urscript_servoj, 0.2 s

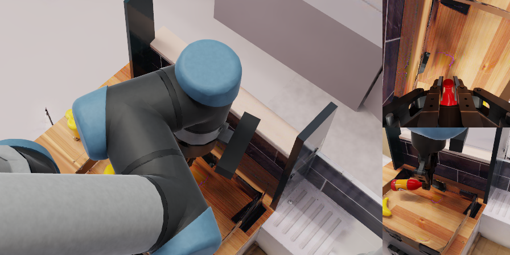R joints -202 -105 151 -131 -84 51, 282 58 68, -4 12 -99, -95 -30 0, 15. Camera 35 -192 852, 34 32 -89, 69 -72 0
servoj([-3.5217, -1.8389, 2.6405, -2.2950, -1.4687, 0.8847])
rq_move(209)

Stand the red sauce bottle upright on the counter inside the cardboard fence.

servoj([-3.3174, -1.8961, 2.6564, -2.3922, -1.6590, 1.0894])
rq_move(254)
